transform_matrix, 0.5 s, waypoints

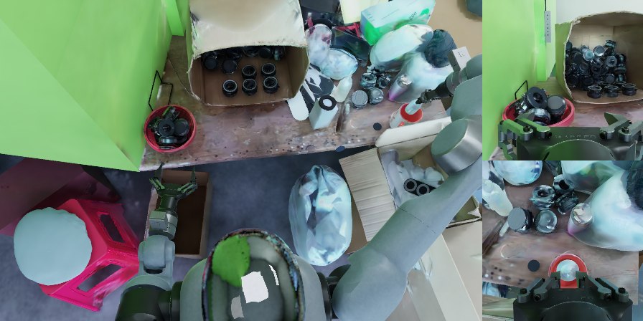R 583 -628 177, 24 6 -97, 24 -97 0, 22. L 421 198 156, 96 -17 -24, -18 -98 0, 103. Camera 33 9 1257, 33 -1 -94, -7 -100 -1
right matrix: 0.942 0.238 0.238 0.583 0.230 -0.971 0.061 -0.628 0.245 -0.003 -0.969 0.177; gripper: 0.022
left matrix: 0.235 -0.176 0.956 0.421 -0.045 -0.984 -0.170 0.198 0.971 -0.003 -0.240 0.156; gripper: 0.103

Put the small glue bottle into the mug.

right matrix: 0.941 0.238 0.240 0.582 0.229 -0.971 0.062 -0.630 0.247 -0.003 -0.969 0.105; gripper: 0.000
